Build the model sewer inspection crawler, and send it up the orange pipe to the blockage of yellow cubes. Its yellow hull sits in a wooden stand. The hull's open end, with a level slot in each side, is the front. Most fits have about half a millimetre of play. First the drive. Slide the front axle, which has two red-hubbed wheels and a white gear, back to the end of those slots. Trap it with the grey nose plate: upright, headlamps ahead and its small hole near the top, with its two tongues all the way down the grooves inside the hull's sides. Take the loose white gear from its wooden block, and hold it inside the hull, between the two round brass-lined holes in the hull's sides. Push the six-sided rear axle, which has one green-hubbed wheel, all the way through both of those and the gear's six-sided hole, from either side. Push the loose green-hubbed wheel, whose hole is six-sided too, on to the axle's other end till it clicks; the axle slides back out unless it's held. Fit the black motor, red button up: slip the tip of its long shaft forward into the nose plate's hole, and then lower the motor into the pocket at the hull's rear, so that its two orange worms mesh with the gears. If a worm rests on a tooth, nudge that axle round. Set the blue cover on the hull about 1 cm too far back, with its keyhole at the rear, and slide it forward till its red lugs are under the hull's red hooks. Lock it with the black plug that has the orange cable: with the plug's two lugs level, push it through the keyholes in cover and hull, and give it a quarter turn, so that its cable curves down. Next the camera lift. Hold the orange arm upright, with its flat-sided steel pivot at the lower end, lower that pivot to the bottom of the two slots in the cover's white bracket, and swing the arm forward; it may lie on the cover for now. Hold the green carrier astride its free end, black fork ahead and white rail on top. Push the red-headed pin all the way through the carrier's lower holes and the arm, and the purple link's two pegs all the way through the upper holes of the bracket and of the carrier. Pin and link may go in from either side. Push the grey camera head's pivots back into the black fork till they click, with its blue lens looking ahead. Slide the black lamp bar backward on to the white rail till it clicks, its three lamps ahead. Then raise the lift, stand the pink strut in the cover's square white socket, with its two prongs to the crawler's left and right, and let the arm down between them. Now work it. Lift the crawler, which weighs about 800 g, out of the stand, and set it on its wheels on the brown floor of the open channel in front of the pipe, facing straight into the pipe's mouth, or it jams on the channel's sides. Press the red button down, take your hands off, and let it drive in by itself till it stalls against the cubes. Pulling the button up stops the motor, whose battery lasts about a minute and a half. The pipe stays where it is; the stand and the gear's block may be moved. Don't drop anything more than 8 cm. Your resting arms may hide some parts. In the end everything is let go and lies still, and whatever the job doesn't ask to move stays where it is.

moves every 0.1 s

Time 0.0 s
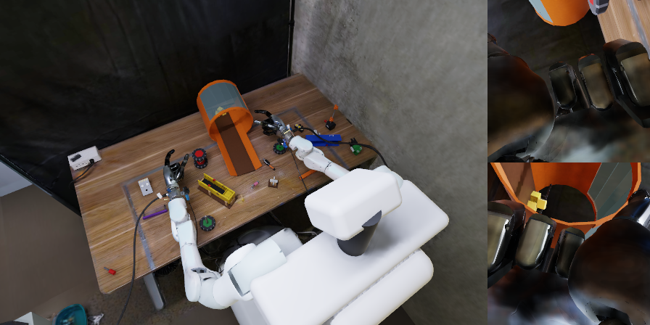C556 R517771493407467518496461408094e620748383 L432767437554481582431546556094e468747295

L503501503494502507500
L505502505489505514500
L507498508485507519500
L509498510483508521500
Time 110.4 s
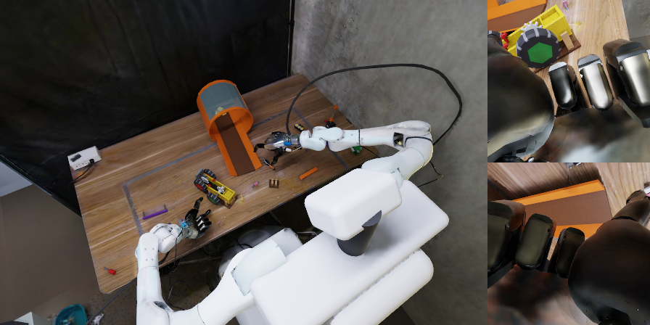C556 R531783447459589482571519432089e653697404 L461787383558499582529594481082e448718264

R532512523493522504500
R524511515495516502500
R519508513496514502500 Le503505499
R518507514496514503500 Le503505499
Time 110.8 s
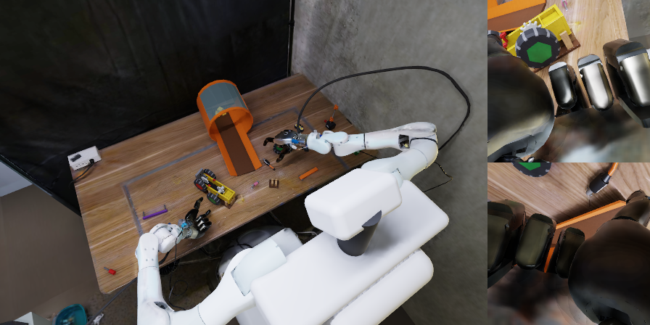C556 R541787454451586487551517416089e656695401 L461787383558499582529594481082e448718264

R526511520494519504500
R533514527492525505500
R537516531492527506500
R537517530492527506500
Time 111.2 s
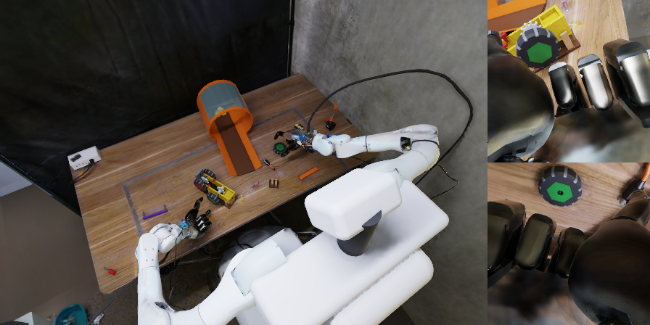C556 R552792465441580497518509402089e657696399 L461787383558499582529594481082e449719263

R535519527493525504500
R528518526494522504500
R512520520496516504500e493522500
R502524516497511502500e490529500
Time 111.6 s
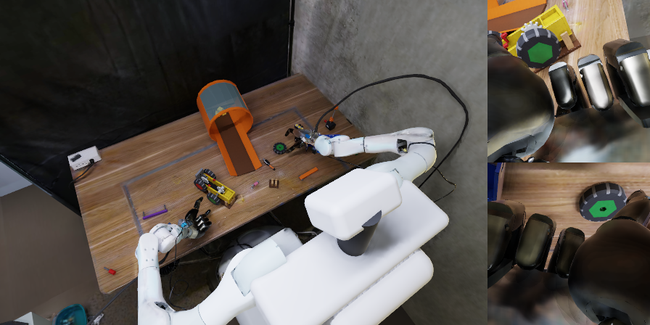C556 R561799474437577508491503400089e656701400 L460787383558499582529594481082e449719263

R497517505497506502500
R499509499
hold
R500499502
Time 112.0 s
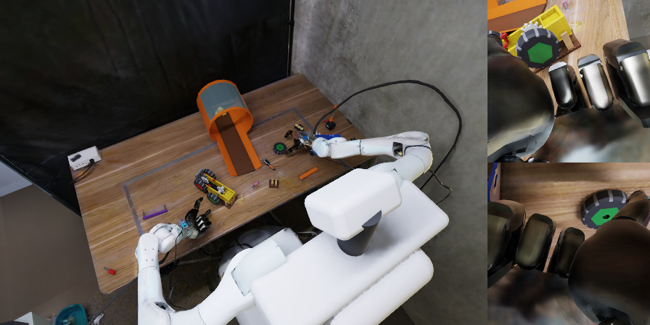C556 R561803475437577508487500401089e654705400 L461787383558499582529594481082e449719263

R499499501
R499499501
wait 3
R495507502500497500500
R490513503500495500500
R491514502500495500500
R492512500
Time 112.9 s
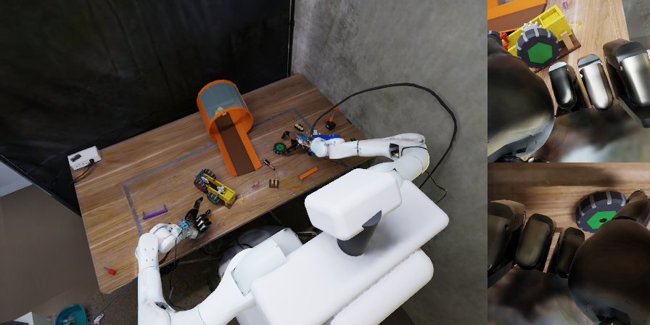C556 R558806476436577505492501400089e653708400 L461787383558499582529594481082e449719263

R494510500
R493509499
R495508500500499500500
R497505500
